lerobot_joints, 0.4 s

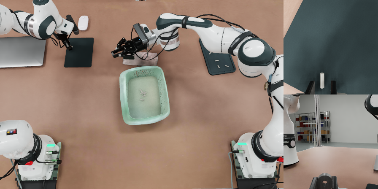R joints 4 87 63 -69 34 129 -121, 462 158 145, -43 90 0, 90 43 -1, 22. L joints 10 34 -17 -115 18 146 42, 595 455 19, -1 -1 -100, -87 -49 1, 25. Camera -94 18 1035, 35 0 -94, -1 -100 -1
{"right_j1.pos": 3.6, "right_j2.pos": 87.1, "right_j3.pos": 63.2, "right_j4.pos": -68.8, "right_j5.pos": 34.0, "right_j6.pos": 129.2, "right_j7.pos": -120.8, "right_grip.pos": 24, "left_j1.pos": 9.8, "left_j2.pos": 33.7, "left_j3.pos": -17.2, "left_j4.pos": -115.0, "left_j5.pos": 17.6, "left_j6.pos": 146.2, "left_j7.pos": 41.9, "left_grip.pos": 27}

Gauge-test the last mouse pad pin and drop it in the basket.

{"right_j1.pos": 3.6, "right_j2.pos": 87.1, "right_j3.pos": 63.2, "right_j4.pos": -68.8, "right_j5.pos": 34.0, "right_j6.pos": 129.2, "right_j7.pos": -120.9, "right_grip.pos": 0, "left_j1.pos": 9.9, "left_j2.pos": 34.0, "left_j3.pos": -16.7, "left_j4.pos": -115.7, "left_j5.pos": 18.1, "left_j6.pos": 147.4, "left_j7.pos": 42.0, "left_grip.pos": 27}
